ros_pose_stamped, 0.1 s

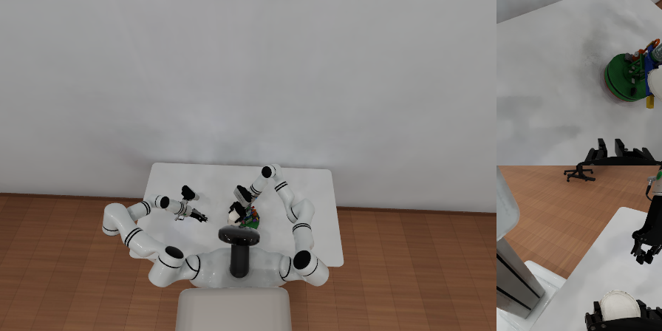R 286 38 226, -36 50 -79, 82 57 -1, 54. L 301 201 152, 10 -45 -89, -68 -68 26, 17. Camera -149 -22 1473, 50 0 -86, 1 -100 1
right_pose: {position: {x: 0.2857, y: 0.0384, z: 0.2264}, orientation: {x: -0.437, y: -0.838, z: -0.146, w: 0.293}}
right_gripper: {position: 0.0537}
left_pose: {position: {x: 0.3012, y: 0.2013, z: 0.1517}, orientation: {x: 0.907, y: -0.349, z: 0.130, w: 0.196}}
left_gripper: {position: 0.0175}

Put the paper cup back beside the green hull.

right_pose: {position: {x: 0.2867, y: 0.0393, z: 0.2613}, orientation: {x: -0.433, y: -0.839, z: -0.150, w: 0.292}}
right_gripper: {position: 0.0529}
left_pose: {position: {x: 0.3011, y: 0.2012, z: 0.1517}, orientation: {x: 0.907, y: -0.349, z: 0.130, w: 0.196}}
left_gripper: {position: 0.0167}
